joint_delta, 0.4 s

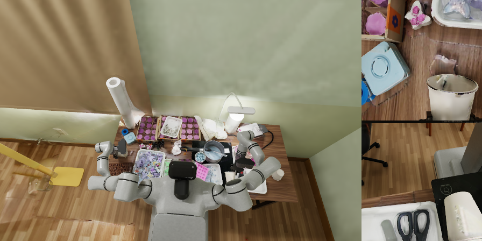R joints 35 77 -116 -69 -106 -103 25, 212 -350 102, -39 -1 -92, 12 99 -6, 6. L joints -8 -91 79 68 136 70 -82, 328 489 35, 29 8 -95, -95 -8 -29, 55. Camera -171 5 1347, 53 2 -85, 6 -100 1

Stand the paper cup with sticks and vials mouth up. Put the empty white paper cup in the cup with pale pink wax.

R440407575377527511511494 L492553466594450615454494
